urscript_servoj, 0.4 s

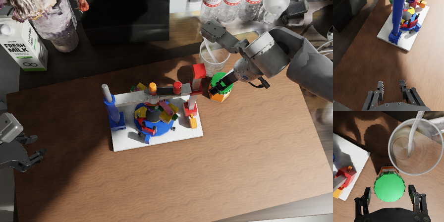R joints 82 47 -101 -84 101 58 -14, 507 -217 155, 24 13 -96, 49 -87 0, 71. L joints -110 81 128 -103 -58 19 -42, 420 265 235, 32 -59 -74, -88 -47 0, 33. Camera 169 19 1042, 31 -7 -95, -23 -97 0
servoj([1.4382, 0.8266, -1.7574, -1.4598, 1.7608, 1.0055, -0.2441]) # right
rq_move(4) # right
servoj([-1.9197, 1.4220, 2.2307, -1.7924, -1.0119, 0.3305, -0.7321]) # left
rq_move(139) # left

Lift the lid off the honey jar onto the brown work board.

servoj([1.4815, 0.7997, -1.8527, -1.4387, 1.7793, 0.9526, -0.2170]) # right
rq_move(8) # right
